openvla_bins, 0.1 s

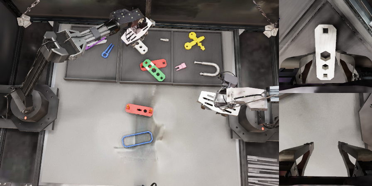R 284 66 971, -1 24 97, 93 35 -8, 49. L -12 -233 1128, -2 24 97, 73 -66 18, 38. Camera 1061, 0 -23 -97

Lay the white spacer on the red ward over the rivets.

128 128 128 128 128 128 243 128 126 108 128 127 123 0
